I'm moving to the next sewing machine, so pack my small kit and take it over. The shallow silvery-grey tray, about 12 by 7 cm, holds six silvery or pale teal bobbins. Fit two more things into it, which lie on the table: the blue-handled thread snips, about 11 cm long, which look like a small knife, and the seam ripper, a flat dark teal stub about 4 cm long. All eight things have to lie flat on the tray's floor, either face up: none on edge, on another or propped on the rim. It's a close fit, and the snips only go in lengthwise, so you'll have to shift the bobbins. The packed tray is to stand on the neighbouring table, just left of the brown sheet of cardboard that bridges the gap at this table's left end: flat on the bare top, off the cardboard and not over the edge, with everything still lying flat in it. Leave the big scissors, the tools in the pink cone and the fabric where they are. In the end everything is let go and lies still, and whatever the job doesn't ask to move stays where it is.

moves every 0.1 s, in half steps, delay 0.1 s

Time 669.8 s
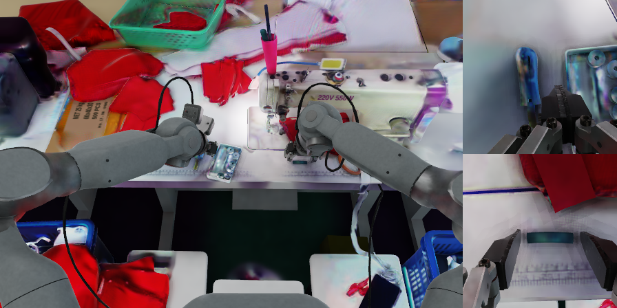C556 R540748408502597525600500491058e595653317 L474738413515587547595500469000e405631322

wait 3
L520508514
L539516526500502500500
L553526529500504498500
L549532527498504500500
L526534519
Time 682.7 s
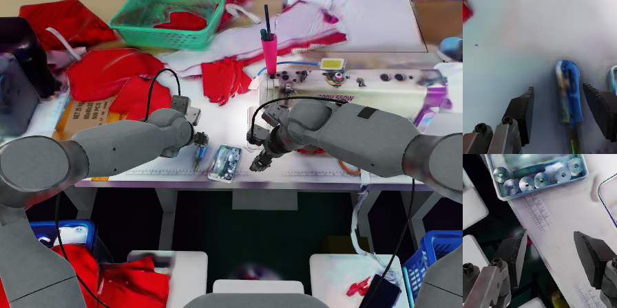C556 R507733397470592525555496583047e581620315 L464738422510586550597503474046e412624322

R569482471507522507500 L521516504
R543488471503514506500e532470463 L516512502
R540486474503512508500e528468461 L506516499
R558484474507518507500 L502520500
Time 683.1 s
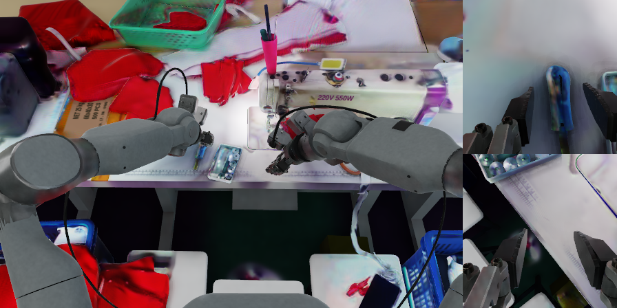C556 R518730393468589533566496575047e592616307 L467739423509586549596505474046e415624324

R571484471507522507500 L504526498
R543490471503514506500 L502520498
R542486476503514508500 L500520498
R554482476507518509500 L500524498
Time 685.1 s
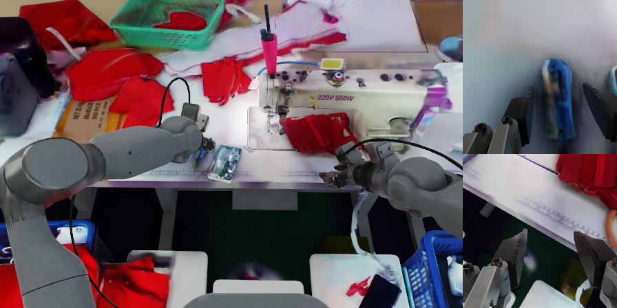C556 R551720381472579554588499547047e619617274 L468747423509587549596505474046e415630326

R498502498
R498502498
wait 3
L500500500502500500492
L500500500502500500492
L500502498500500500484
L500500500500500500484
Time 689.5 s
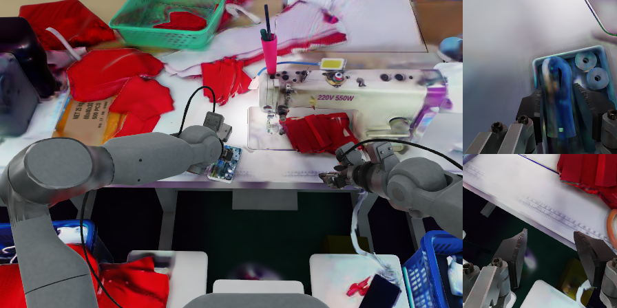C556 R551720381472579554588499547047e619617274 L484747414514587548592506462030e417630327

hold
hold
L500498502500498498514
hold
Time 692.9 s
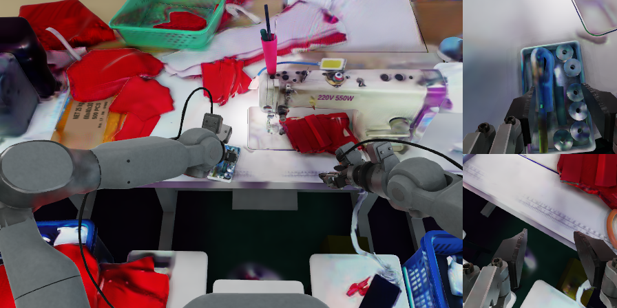C556 R551720381472579554588499547047e619617274 L485741408515586548595500470053e412629324

L496508502500498500530
L498514502500498500518
L498518502500498500509
L500520502
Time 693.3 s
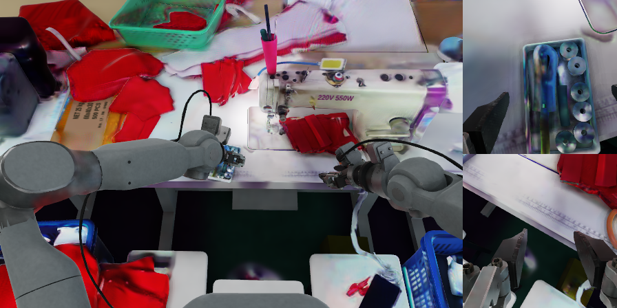C556 R551720381472579554588499547047e619617274 L485743408515586548596500471091e412630325

L500512502e496516504
L500510502e494516503
L500512502
L500514502
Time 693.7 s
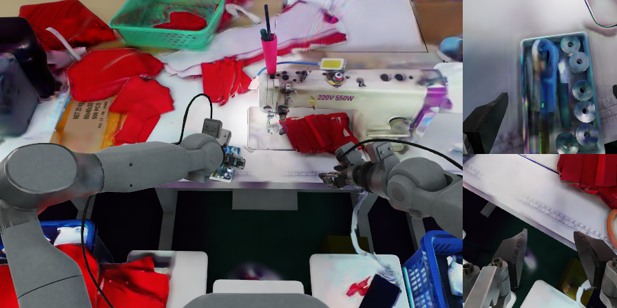C556 R551720381472579554588499547047e619617274 L485746408514587548596500472092e412633326

L500514502
L502510502
L502504502
hold
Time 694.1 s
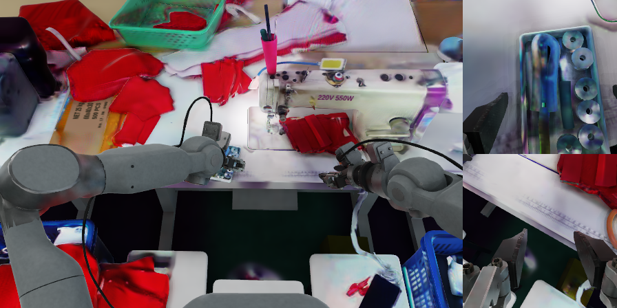C556 R551720381472579554588499547047e619617274 L484748408514587548596500472092e412634326

hold
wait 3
L500500500500500500463
L500500500500500500463
L500500500500500500472
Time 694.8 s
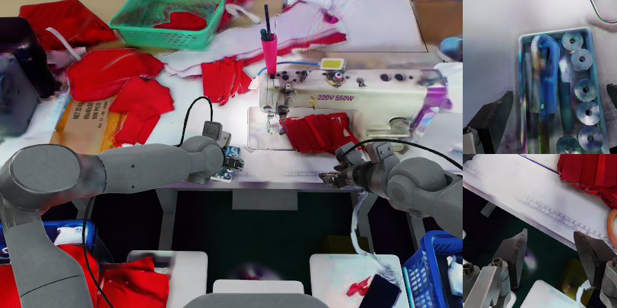C556 R551720381472579554588499547047e619617274 L485748409514587548596500472078e412634326

L500500500500500500485
L500500500500500500485
L500500500500500500485
L494476497
L487452495
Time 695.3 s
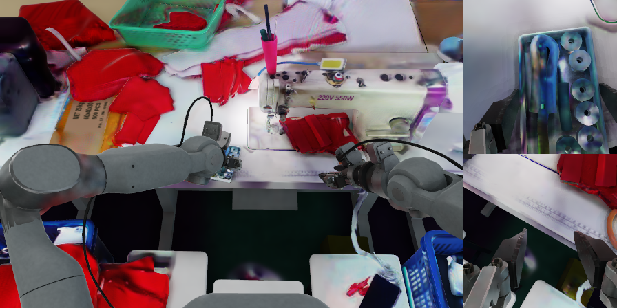C556 R551720381472579554588499547047e619617274 L484748408514587548596500472072e411634326

L462444500502496500490
L444450506502492500490
L428474503500488500490e445500471
L424484506500488500490e445510473
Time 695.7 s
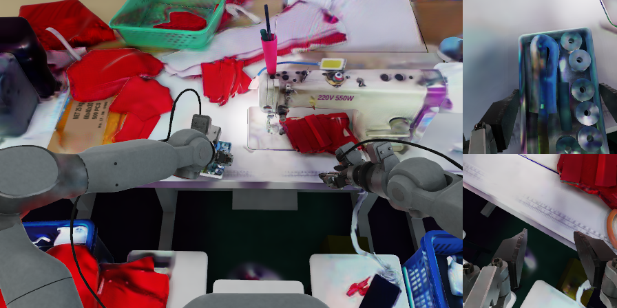C556 R551720381472579554588499547047e619617274 L476740408513587548597500475072e405630322

L426494504500486500490
L454502499500492500490
L454500499500492500490
L438494502500490500490
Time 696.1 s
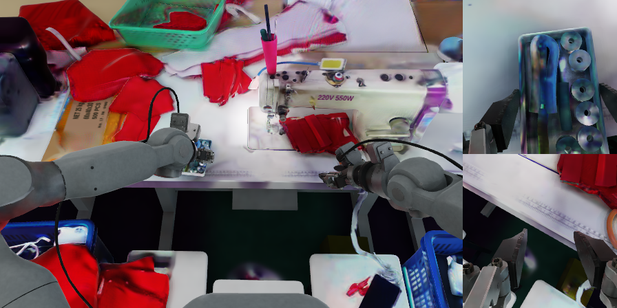C556 R551720381472579554588499547047e619617274 L464740408509587549598500482072e397631317

L420492506502486500490
L448492505502492500490e468510479
L450492505500492500490e468514481
L442496504500490500490
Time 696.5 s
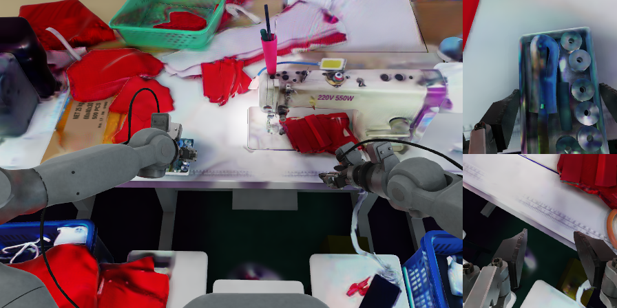C556 R551720381472579554588499547047e619617274 L452739409506587550599500489072e391632313

L422500504500486500490
L448500501500492500490
L448496503500492500490
L438490506502490500490
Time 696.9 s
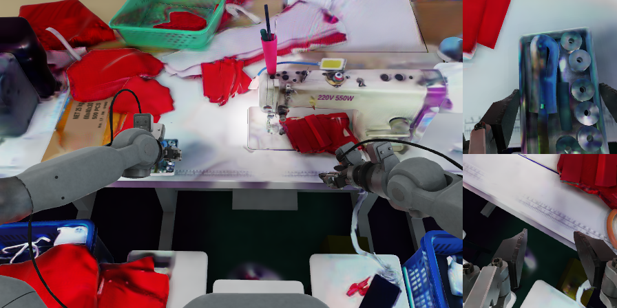C556 R551720381472579554588499547047e619617274 L441740409503587549600500495072e385634309

L420490508502486500490
L446492507502492500490
L450492507502492500490e478510480
L438492504500490500490
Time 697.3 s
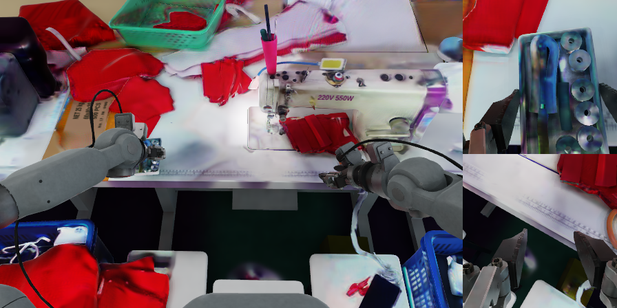C556 R551720381472579554588499547047e619617274 L429739410499587550600499502072e381634305

L420496504500488500490
L446500503500492500490
L448498503500492500490
L440494504500492500490
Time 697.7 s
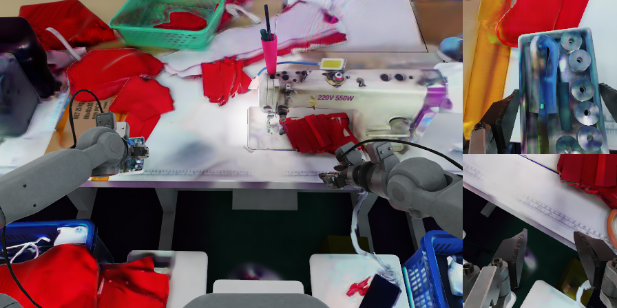C556 R551720381472579554588499547047e619617274 L417739410496587549600499508072e377636301

L418494506502488502490
L446492507502492500490
L450492505502492500490
L438490506502490500490
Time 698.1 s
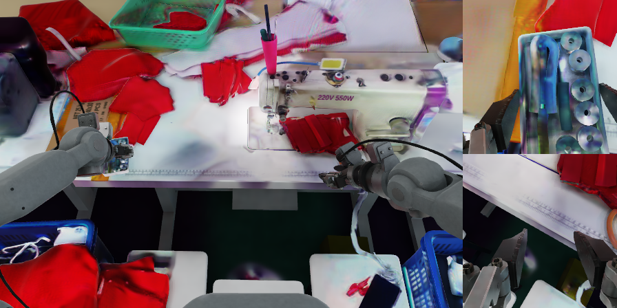C556 R551720381472579554588499547047e619617274 L406740411493587549599500514072e374637298

L418492506502488500490
L446492505502492500490
L446492507500492500490
L439494508500492500490
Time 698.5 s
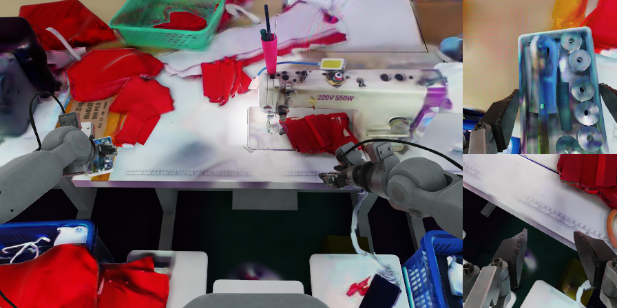C556 R551720381472579554588499547047e619617274 L395739411491587549598500520072e372638295

L419494510502488500490
L444496504502492502490
L448498505500494502490
L438500506
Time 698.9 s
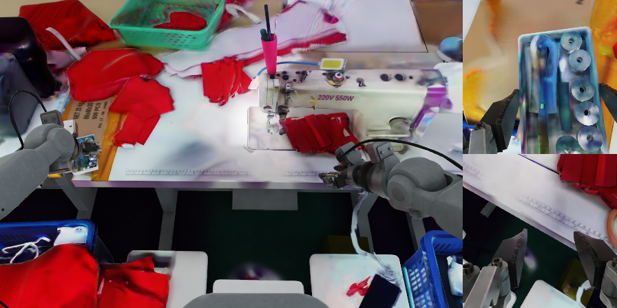C556 R551720381472579554588499547047e619617274 L383739412488587548597500525072e371639294

L420500508500494500490
L418506504
L420506506
L422506506
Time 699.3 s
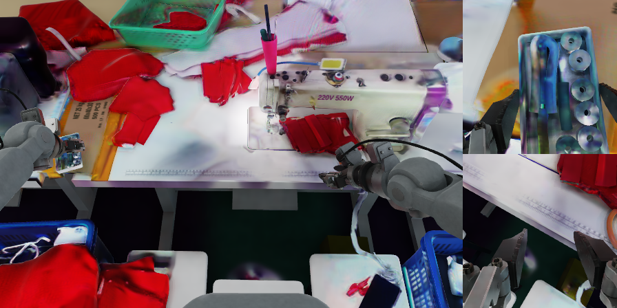C556 R551720381472579554588499547047e619617274 L370739414487587548596499526072e370640293

L420506508
L420506508
L422506508
L423506510e514500521
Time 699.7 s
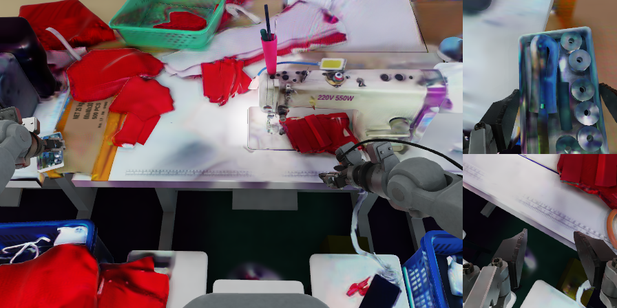C556 R551720381472579554588499547047e619617274 L357740416487587548596499527072e370641294

L421506510e517502526
L418504508
L418506506
L428508507
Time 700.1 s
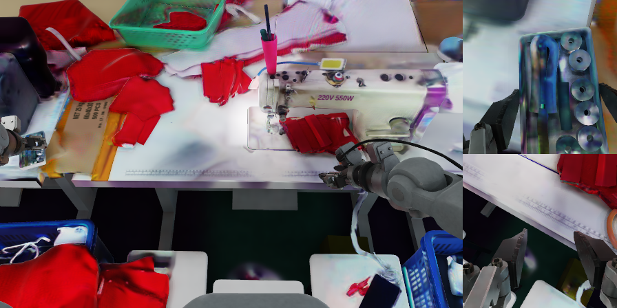C556 R551720381472579554588499547047e619617274 L342741418488587548596499527072e374643299

L436508506
L452506503
L464512500
L474518501
